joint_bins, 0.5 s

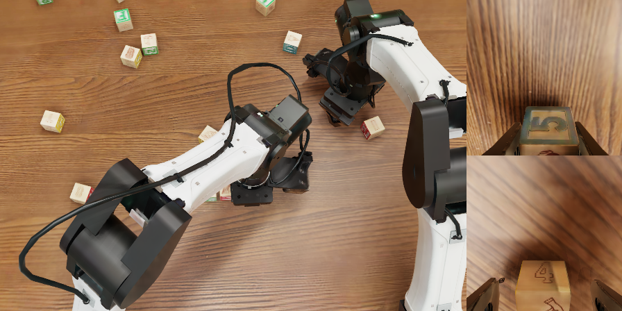R joints 7 130 100 -62 0 -38, 421 -195 23, -2 0 -100, 72 -69 -1, 64. L joints -44 118 81 -55 -1 45, 267 -6 27, -1 1 -100, -100 -2 1, 29. Camera 28 30 890, 33 -1 -94, -3 -100 0

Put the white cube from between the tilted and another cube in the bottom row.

128 128 128 128 128 128 167 128 127 128 128 129 129 48
